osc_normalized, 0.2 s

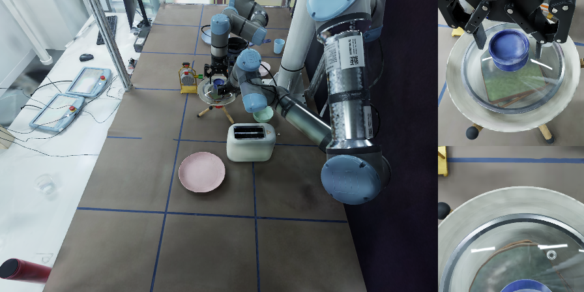R 398 184 229, 1 0 -100, -100 2 -1, 80. L 346 335 287, 18 -43 -89, -97 -22 -9, 60. Camera 371 1121 1008, 1 -57 -82, -100 -4 1

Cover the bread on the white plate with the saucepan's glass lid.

[-0.004, -0.009, 0.108, 0.000, 0.000, 0.000, -0.80, 0.003, 0.000, 0.000, 0.001, 0.002, -0.007, -0.81]
